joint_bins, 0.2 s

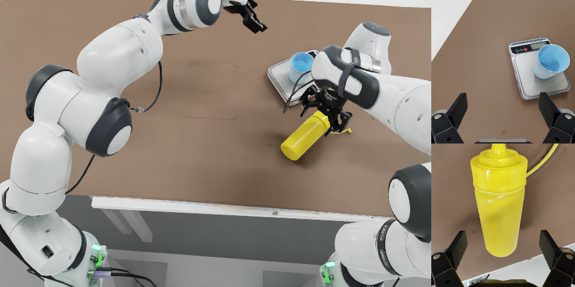R joints -1 -12 10 -142 20 116 40, 373 -275 85, -26 23 -94, -66 -75 0, 88. L joints -47 29 13 -81 -44 136 62, 651 -99 215, 21 -61 -77, -95 -33 0, 88. Camera -206 -21 1162, 42 2 -91, 6 -100 0

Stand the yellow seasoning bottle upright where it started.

129 135 129 124 129 138 126 255 128 128 128 128 128 128 128 255
